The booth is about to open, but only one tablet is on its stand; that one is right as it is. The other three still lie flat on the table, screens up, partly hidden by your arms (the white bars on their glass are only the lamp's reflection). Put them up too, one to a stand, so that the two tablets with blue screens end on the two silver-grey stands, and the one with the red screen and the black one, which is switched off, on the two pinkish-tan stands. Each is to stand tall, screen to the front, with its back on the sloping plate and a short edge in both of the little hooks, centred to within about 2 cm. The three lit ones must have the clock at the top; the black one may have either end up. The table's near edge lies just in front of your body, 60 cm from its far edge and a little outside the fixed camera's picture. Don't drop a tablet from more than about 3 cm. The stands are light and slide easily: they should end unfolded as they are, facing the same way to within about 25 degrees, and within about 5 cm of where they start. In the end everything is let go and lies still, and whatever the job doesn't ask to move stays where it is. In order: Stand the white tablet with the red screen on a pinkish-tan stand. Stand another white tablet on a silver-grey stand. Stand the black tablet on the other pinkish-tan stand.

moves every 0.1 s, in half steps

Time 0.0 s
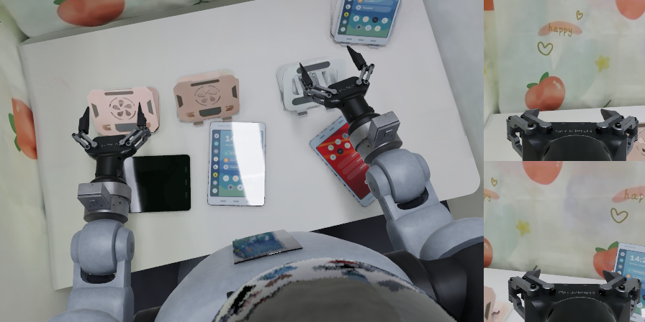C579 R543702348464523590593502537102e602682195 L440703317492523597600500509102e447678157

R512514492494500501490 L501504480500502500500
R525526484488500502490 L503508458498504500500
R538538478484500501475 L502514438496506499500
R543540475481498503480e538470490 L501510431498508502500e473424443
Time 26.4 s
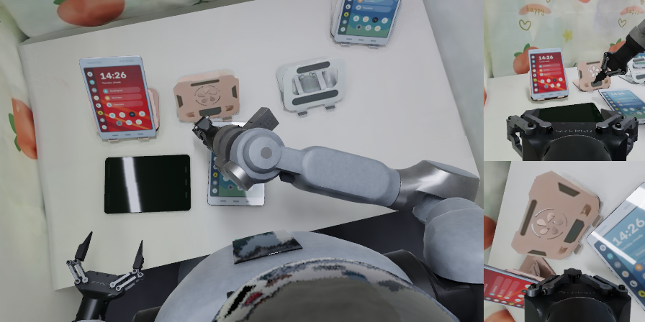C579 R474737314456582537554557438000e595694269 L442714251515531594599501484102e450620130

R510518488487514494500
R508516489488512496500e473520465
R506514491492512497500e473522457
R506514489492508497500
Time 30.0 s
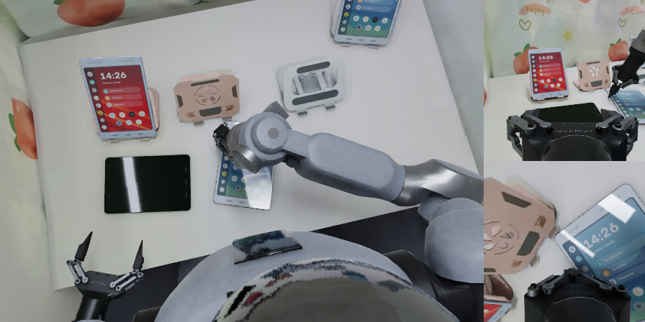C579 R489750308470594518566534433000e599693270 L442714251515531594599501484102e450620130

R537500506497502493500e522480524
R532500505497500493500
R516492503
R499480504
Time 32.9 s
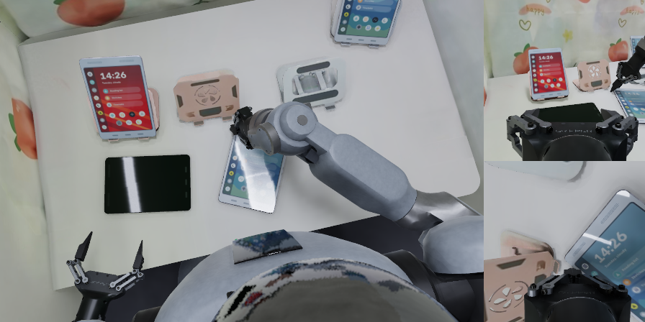C579 R496750319464590524532536413000e600697253 L442714251515531594599501484102e450620130

R547498500500496498500
R553500499498496498500e532488479
R561502496498496498500e539484476
R566502491498496498500
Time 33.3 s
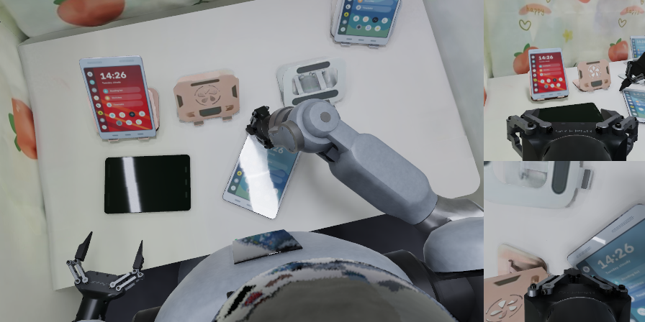C579 R506750318464591522536535413000e608693250 L442714251515531594599501484102e450620130

R571502486499496496500
R570502481497496495500
R568500479497496495500
R569500477499494496500
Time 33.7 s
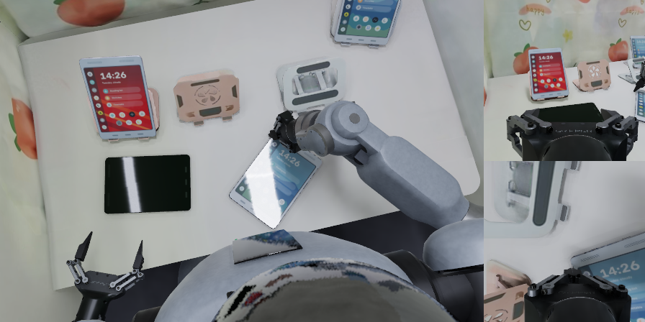C579 R520750314466592519540533414000e619687245 L442714251515531594599501484102e450620130

R564500470499494496500
R564500466499496496500
R559500461499496496500e561444478
R560500459499494496500e559442477
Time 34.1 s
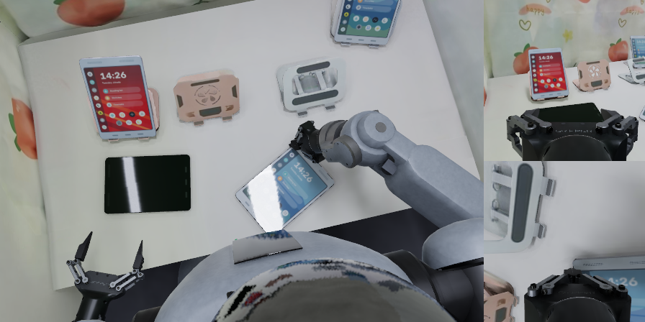C579 R532750308468593517543531415000e630677240 L442714251515531594599501484102e450620130

R560500457499494496500
R558500455499494496500
R557500451497494495500
R555500448496494497500
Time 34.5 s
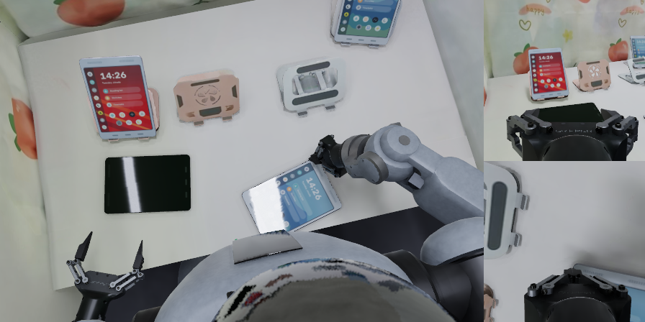C579 R544750299469594515547529417000e640665235 L442714251515531594599501484102e450620130

R550500445499494496500
R546500443497494495500
R534500445496496497500
R529500450499496496500e520452477
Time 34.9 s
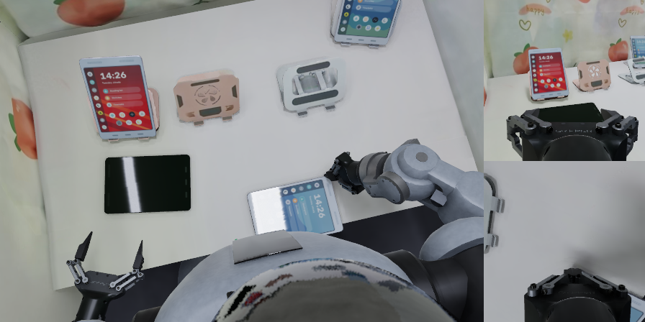C579 R552750289471595513551527418000e647652231 L442714251515531594599501484102e450620130

R520500455e512464480
R513498462498496500500
R507490483
R502482498
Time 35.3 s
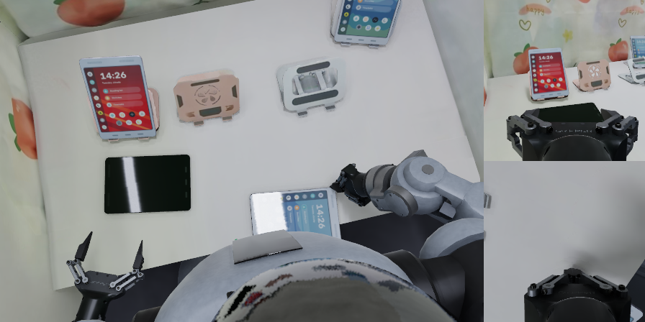C579 R555749284472595512553526419000e649645228 L442714251515531594599501484102e450620130

R500472498507496507500
R500470488514490514500
R507474469517484519500
R510478465521482522500
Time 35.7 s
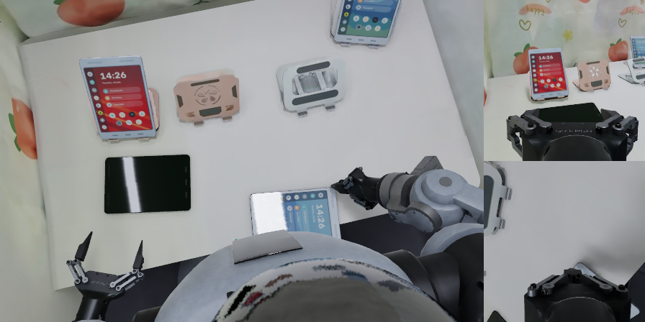C579 R554743282458589520555542428000e652631224 L442714251515531594599501484102e450620130

R517486456518484523514
R524492455518486523508
R530498456521486522513
R528500454521484522507e475472429
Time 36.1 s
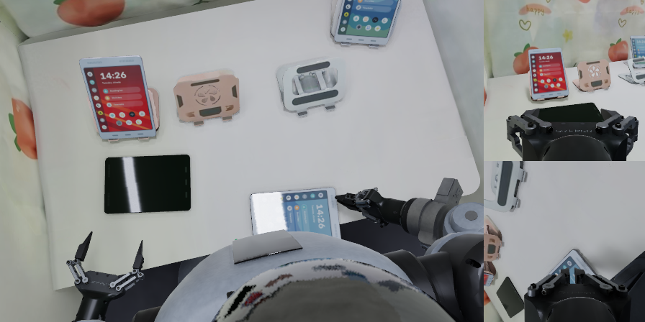C579 R556739274440575527554563445011e649620211 L442714251515531594599501484102e450620130

R530502452521484522515e476486439
R534502457522486524511
R533506451520486524516
R533508449521484522511
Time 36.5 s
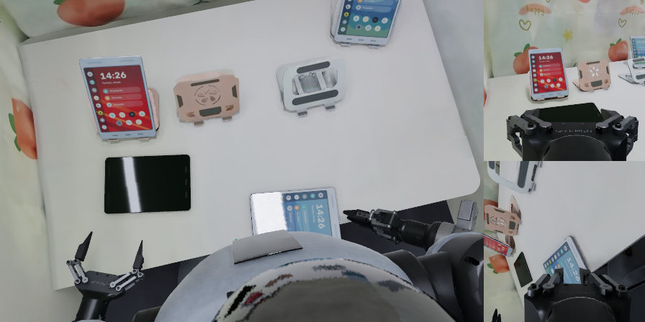C579 R561738265424557530546581464029e647619204 L442714251515531594599501484102e450620130

R529510450521484522516
R525512458519486519511
R519512471512490512507
R514510478511492510500
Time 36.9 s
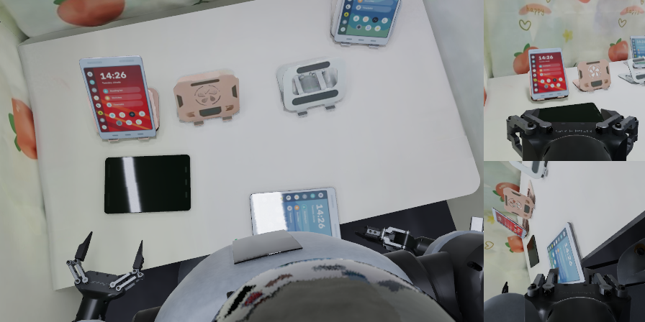C579 R565739257415543529538590478042e647624206 L442714251515531594599501484102e450620130

R508504479510492512500
R509508481509494510500
R507506485509494508500
R504504490505496505500
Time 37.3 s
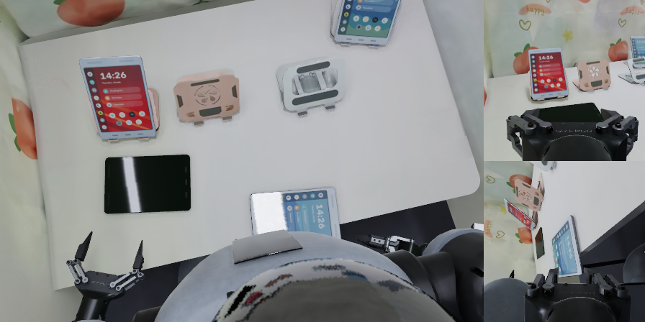C579 R566740253411536527533593486042e647628207 L442714251515531594599501484102e450620130

R504504490505496505500
R504502490507496507500
R504504488507496507500
R504504490505496505500
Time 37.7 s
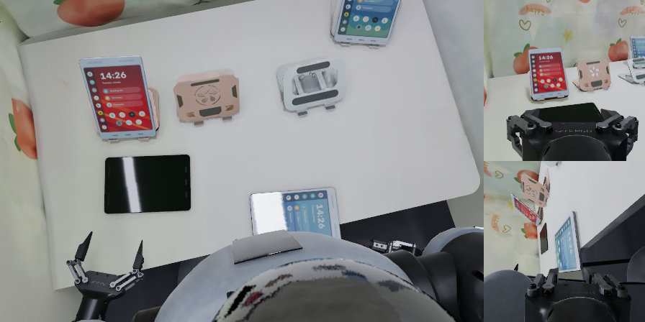C579 R567740251408531526530595491042e647631207 L442714251515531594599501484102e450620130

R501502496
hold
hold
hold
R483498503
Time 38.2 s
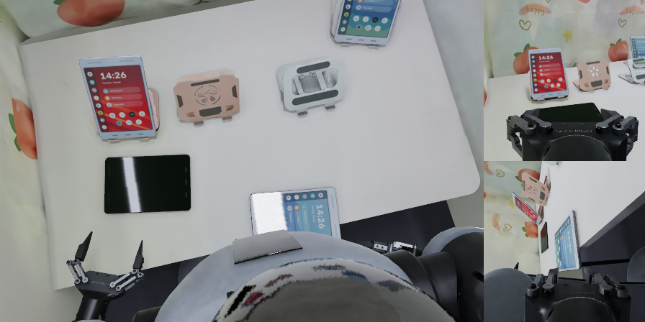C579 R567741251408531525529595491042e646633207 L442714251515531594599501484102e450620130

R468498509502502500500
R472516508504502511500
R488536502505502521500
R491548507505502521500
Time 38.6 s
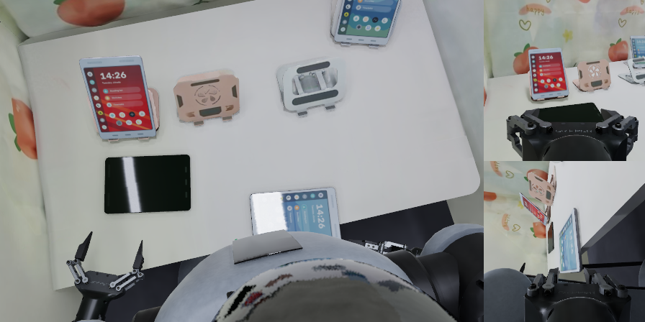C579 R562744251406521527520598494042e643642206 L442714251515531594599501484102e450620130

R482544509505500517500
R484526510502500511500
R484512510502502511500
R479502507504500515500
